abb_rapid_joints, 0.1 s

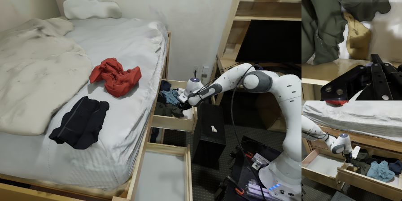R joints -40 57 19 -89 -24 151 -129, 665 -276 -453, 16 -1 -99, -88 -46 -14, 0. Camera 340 667 484, 43 -62 -65, -82 -57 0
MoveAbsJ [-40.4,57.3,18.9,-89.2,-23.7,150.9,-129.4], vmax, fine, tool0;
g_MoveTo 0.0;

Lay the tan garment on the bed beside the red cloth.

MoveAbsJ [-40.4,58.0,19.8,-88.0,-24.4,150.7,-129.4], vmax, fine, tool0;
g_MoveTo 0.2;
